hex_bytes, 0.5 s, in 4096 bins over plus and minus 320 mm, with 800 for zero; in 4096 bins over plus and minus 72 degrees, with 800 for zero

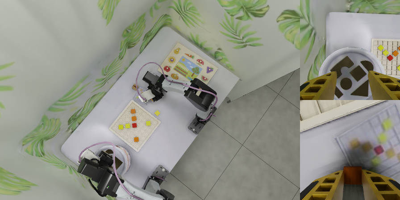R 7 1336 264, -28 94 -20, -57 0 82, 25. L -235 1059 -85, -36 90 25, 57 0 82, 48. Camera 1352, 0 98 18, 100 0 0

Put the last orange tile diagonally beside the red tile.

9737217708E8814604C9A8008008008008008007D6
